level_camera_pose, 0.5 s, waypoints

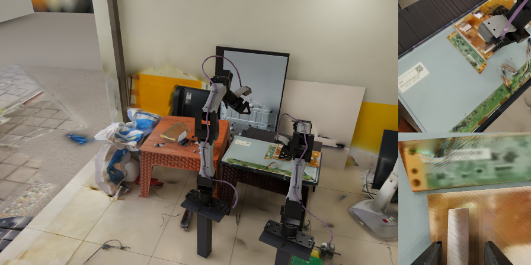R 455 1002 1518, -45 85 27, 47 -3 88, 27. L 221 709 1499, 65 69 32, 46 -2 -89, 88. Camera 1039, 0 49 87, 100 0 0
R614751629455585527547497588027 L555677625565569532546498411088

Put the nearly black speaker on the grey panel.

R615729626456584532554496584037 L535708620559576527556486418081
